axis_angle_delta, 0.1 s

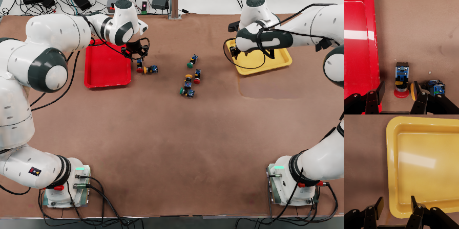R 599 -351 96, 2 -15 -99, 24 -96 15, 55. L 601 220 71, -2 -1 -100, 8 -100 1, 56. Camera -93 27 1032, 35 0 -94, -1 -100 -1

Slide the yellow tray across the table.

right position: 1.8 0.8 -2.2; rotation: -0.54 -0.81 -0.22 1.7; gripper: 5.6
left position: 1.1 -0.3 0.3; rotation: 0.63 -0.71 0.32 1.5; gripper: 5.6
